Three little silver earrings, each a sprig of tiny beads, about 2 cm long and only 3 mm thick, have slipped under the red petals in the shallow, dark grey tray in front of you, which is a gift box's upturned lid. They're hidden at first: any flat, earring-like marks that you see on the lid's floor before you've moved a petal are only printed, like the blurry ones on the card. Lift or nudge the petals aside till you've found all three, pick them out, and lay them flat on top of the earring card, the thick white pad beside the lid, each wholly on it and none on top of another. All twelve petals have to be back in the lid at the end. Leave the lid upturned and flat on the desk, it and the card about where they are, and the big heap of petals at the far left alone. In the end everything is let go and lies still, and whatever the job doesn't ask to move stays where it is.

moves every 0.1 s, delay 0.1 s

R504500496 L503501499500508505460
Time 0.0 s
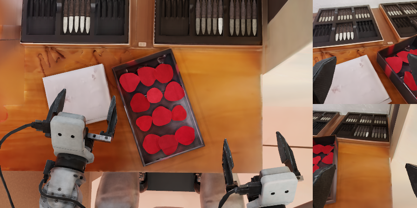C584 R538643253489531594599502511082e543609166 L468647272516532593598501483082e454628183

R508500492 L507503499499516509460
R511501489 L508505498499522514460
R513500489 L507505498499522515460
R513500489 L507505498498523515473
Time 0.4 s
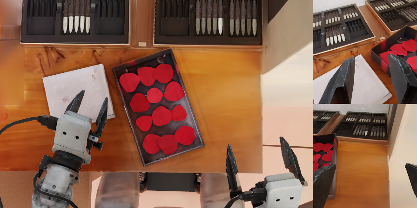C584 R540643250488531594599502512082e544607165 L472649271533537587591513460019e447627186

R513500488 L508505499499524516490
R513500488 L507506498498525516500
R514500488 L506507498498525517500
R514500489 L507505498499525516500
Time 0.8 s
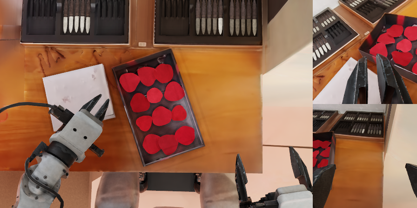C584 R544643246488531594599503512082e545603164 L476650270552546572569527433008e437624192

R514501488 L506506499499525516500
R510501492 L507507498498525516500
R507501496 L506507499498525517500
R504501498 L506506499499524517500
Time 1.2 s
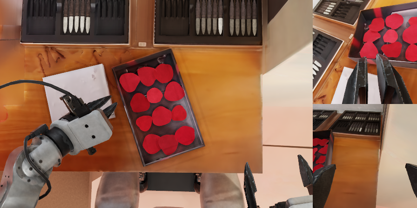C584 R546643243488530595599503512082e545601163 L479652269563557553538537415008e430621202

R503501498 L505506499499524517500
R503501498 L505507499499524516500
R503502498 L504507499498525517500
R502501499 L504507500498525517500
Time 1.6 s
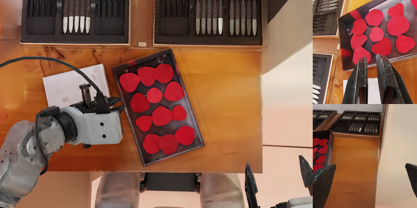C584 R547643243488531594599503512082e545601163 L483653268565569531502540408008e427618214

L504507500499525517500
L504507500499524517500
L503507501499524518500
L503506502499524517500
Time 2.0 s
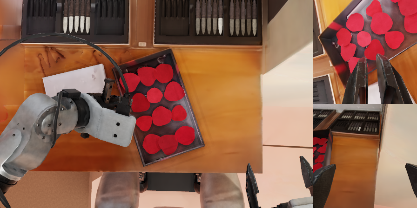C584 R547643242488531594599503511082e545601163 L487655266557582510464536414008e429617227

L504506502499524517500
L504505502499524517500
L504505503500524517500
L503505503500524517500
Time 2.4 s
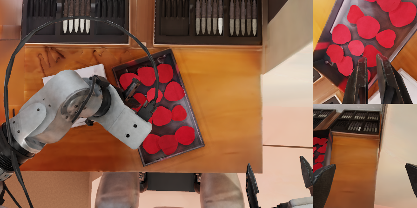C584 R547643242488531594599503511082e545601163 L490657265540591493432524431008e435616239

L503505504500524517500e520485534
L503503505500522516500e520482533
L503503504499521515500
L506503502498519513500
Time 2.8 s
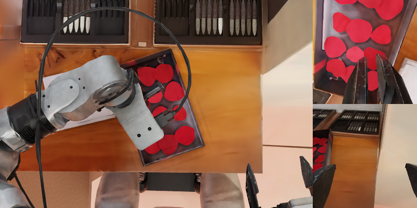C584 R547643242488531594599503511082e545601163 L492659265518597483411509456008e442612249

L506501505499518512500
L502498508501509507500e514486515
L499496509502502503500e505487509
L499495508
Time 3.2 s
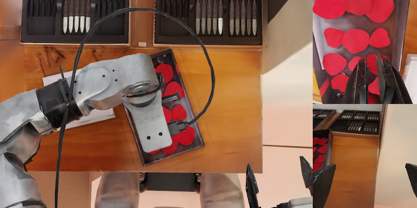C584 R547643242488531594599503511082e545601163 L493660264503598480404497472008e449611254

L503495507
L503493509502498498500
L504493510502498498500
L503494508502498498500
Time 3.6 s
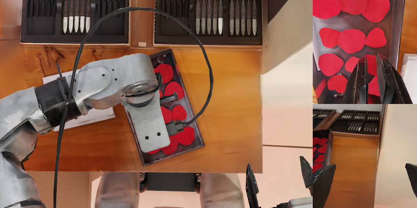C584 R547643242488531594599503511082e545601163 L493660264504598480404498471008e448609254

L502496505
L501497502
L500498501
hold
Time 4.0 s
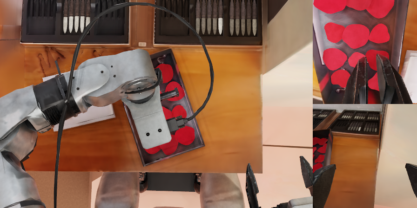C584 R547643242488531594599503511082e545601163 L493659265505598481405499470008e448609255

hold
hold
L501513501502500501500
L502526502503500502500
L501534502504500503500
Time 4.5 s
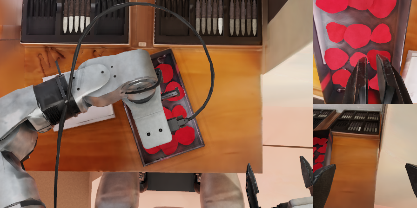C584 R547643242488531594599503511082e545601163 L494662266506598483405500470008e449609255

L500534501504500503500e507505501
L499525500503500502500e505501502
L497518499
L498512499
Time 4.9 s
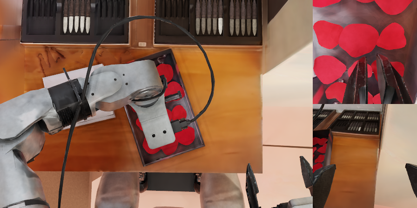C584 R547643242488531594599503511082e545601163 L495670266504599486405500469008e451611255

L499510499
L498508498
L498506497
L499506497
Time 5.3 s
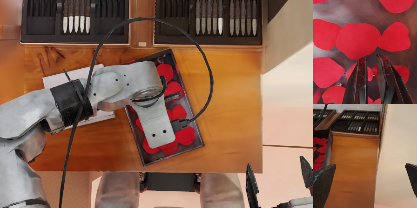C584 R547643242488531594599503511082e545601163 L495672267504599487405500469008e451611255

L498506497
L498505497
L498505497
L498505497
L498505497
L498506497
L498506497
L498505497
L498505497
L498506497
L496499495
L493493494
L491494491
L490498491
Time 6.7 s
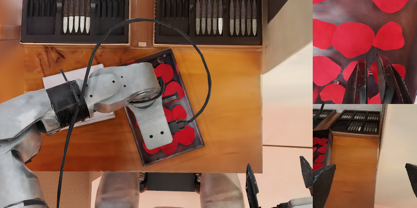C584 R547643242488531594599503511082e545601163 L492670266504599487405500469008e449611254

L492501492
L492503492e493495499
L497503488e496496500
L501503482
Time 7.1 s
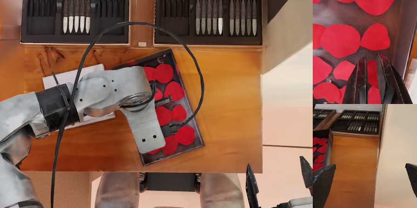C584 R547643242488531594599503511082e545601163 L490670264504599487405500469008e447610253

L506503477
L505503478
L505503479
L505503479
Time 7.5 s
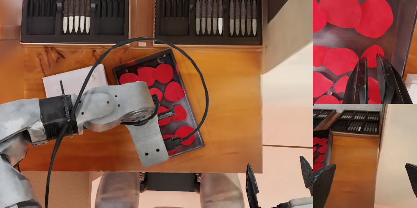C584 R547643242488531594599503511082e545601163 L492670258505599487405500469008e446610253

L500500496
L494497513e500489506
L491500523e502487508
L492505523
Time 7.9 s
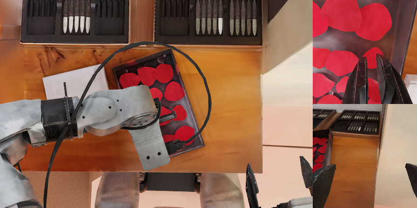C584 R547643242488531594599503511082e545601163 L492668261504599488405500469008e447609254

L491508518
L492505517
L493503516
L493502517
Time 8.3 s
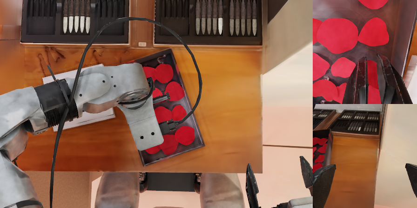C584 R547643242488531594599503511082e545601163 L489670268504599487405499469008e448607255

L493502518
L493502518
L500491509
L506481499
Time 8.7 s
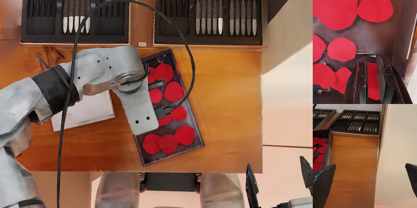C584 R547643242488531594599503511082e545601163 L488669274504599487405500469008e450605257

L521484487
L532493480
L528506483
L516515490
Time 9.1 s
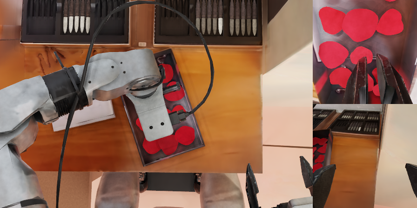C584 R547643242488531594599503511082e545601163 L497665268505599486404501470008e452605258

L504517496
L499515499
L500509493
L502506486
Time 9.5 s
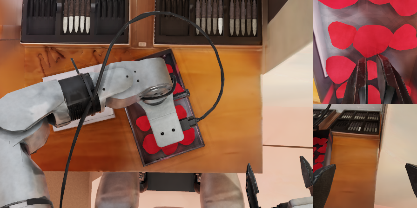C584 R547643242488531594599503511082e545601163 L498670267504599486405500469008e455608257

L504504481
L504503481
L504503481e502501500
L505503480e503501500
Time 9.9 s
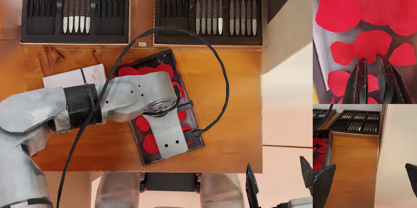C584 R547643242488531594599503511082e545601163 L500670261504599487405500469008e455609257

L499500496
L495497513
L491500524
L491504525
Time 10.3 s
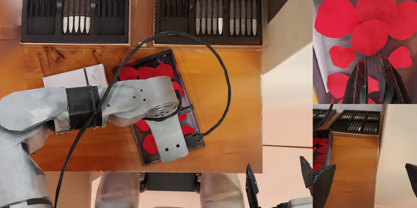C584 R547643242488531594599503511082e545601163 L499669263503599487405499469008e455608258

L492505522
L493503520
L494501519
L494500519
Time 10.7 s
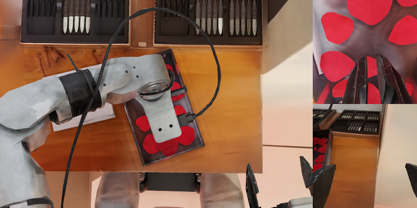C584 R547643242488531594599503511082e545601163 L497670271503599487405499469008e456606258

L494500519
L493500519
L501490509
L509480499
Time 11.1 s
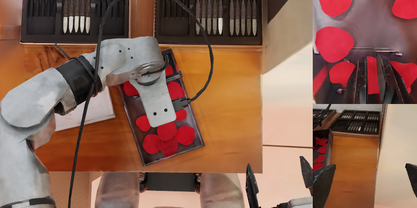C584 R547643242488531594599503511082e545601163 L495669277504599487405500469008e458605259

L523483483
L533493474
L528507478
L517516486
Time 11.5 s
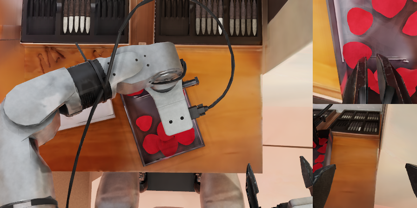C584 R547643242488531594599503511082e545601163 L505665270505599486404500471008e460605260

L505518495
L500515499
L500509495
L502506488
